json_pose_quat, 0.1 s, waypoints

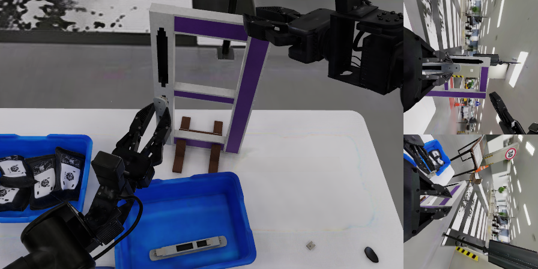R 675 -134 500, 76 53 -39, 57 -82 -1, 27. L 613 39 303, 92 -37 11, -38 -92 4, 27. Camera 147 8 918, 55 -8 -83, -4 -100 6
{"right": {"position": [0.675, -0.134, 0.500], "rotation": [0.171, -0.796, -0.245, -0.527], "gripper": 0.027}, "left": {"position": [0.613, 0.039, 0.303], "rotation": [0.156, 0.657, -0.116, 0.728], "gripper": 0.027}}

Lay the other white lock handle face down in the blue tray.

{"right": {"position": [0.613, -0.219, 0.503], "rotation": [0.209, -0.758, -0.279, -0.552], "gripper": 0.050}, "left": {"position": [0.523, 0.038, 0.340], "rotation": [0.315, 0.577, -0.209, 0.724], "gripper": 0.000}}
